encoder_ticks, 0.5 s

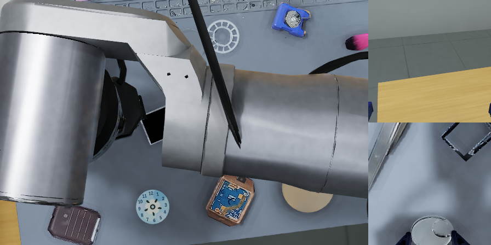R joints -89 -18 75 -81 -81 85 -22, 313 56 15, 1 0 -100, 26 -97 0, 37. L joints -23 10 13 -128 16 70 91, 538 228 214, 95 -12 -29, -12 -99 4, 103. Camera 310 8 703, 1 -8 -100, 1 -100 8
1033,1846,2900,1124,1122,3012,1802,37,1786,2166,2194,595,2231,2845,3081,103

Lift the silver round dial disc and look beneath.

1013,1807,2876,1023,1095,3049,1866,28,1786,2166,2194,595,2231,2845,3081,103
